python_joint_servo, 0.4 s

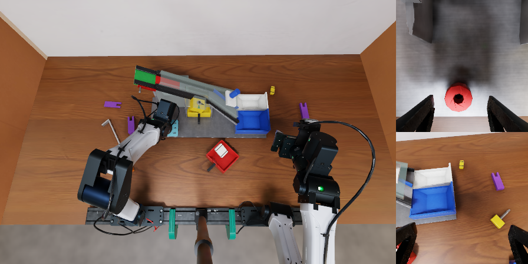R joints -10 46 46 -41 0 0, 258 -295 237, 75 -13 -65, -18 -98 0, 96. L joints -19 101 57 -26 -6 -16, 358 144 46, 36 -1 -93, -3 -100 0, 55. Camera 49 9 891, 32 1 -95, 0 -100 -1
right.servo_j([-0.180, 0.796, 0.805, -0.722, -0.008, 0.002])
right.gripper.move(0.096)
left.servo_j([-0.329, 1.768, 0.994, -0.446, -0.098, -0.283])
left.gripper.move(0.055)

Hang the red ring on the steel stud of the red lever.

left.servo_j([-0.326, 1.800, 0.958, -0.398, -0.098, -0.282])
